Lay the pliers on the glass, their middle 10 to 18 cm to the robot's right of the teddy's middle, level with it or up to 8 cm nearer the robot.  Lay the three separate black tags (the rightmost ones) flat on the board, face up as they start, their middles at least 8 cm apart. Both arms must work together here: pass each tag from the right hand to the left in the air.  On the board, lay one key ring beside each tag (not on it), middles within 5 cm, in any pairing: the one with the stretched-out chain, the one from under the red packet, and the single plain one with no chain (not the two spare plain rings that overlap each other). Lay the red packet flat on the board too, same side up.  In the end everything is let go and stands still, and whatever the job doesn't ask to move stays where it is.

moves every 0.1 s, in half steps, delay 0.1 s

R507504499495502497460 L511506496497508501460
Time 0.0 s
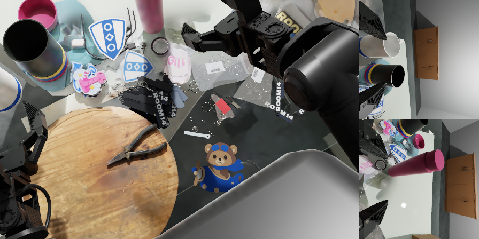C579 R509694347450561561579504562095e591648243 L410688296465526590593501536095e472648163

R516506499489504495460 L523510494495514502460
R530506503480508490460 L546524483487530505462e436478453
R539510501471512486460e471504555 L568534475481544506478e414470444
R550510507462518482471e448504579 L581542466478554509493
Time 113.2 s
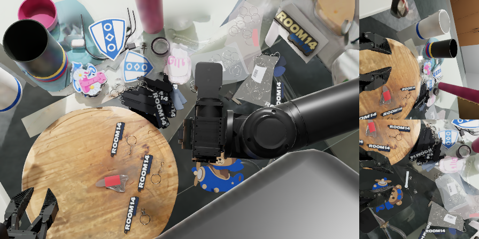C579 R512716279500600509600501494032e594633286 L426713251505567574600500494033e436617135

hold
hold
hold
hold
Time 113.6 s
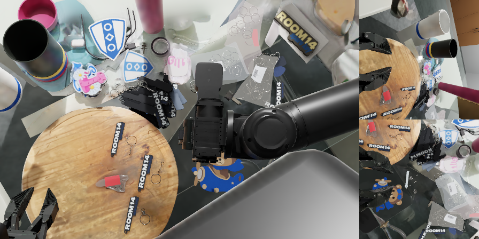C579 R512716279500600509600501494032e594633286 L426713251505567574600500494033e436617135

hold
hold
hold
hold
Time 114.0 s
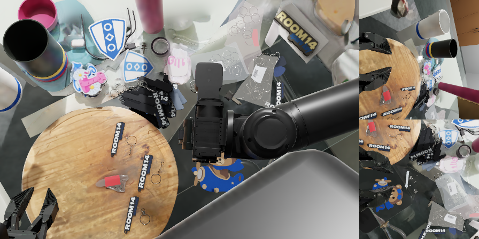C579 R512716279500600509600501494032e594633286 L426713251505567574600500494033e436617135

done
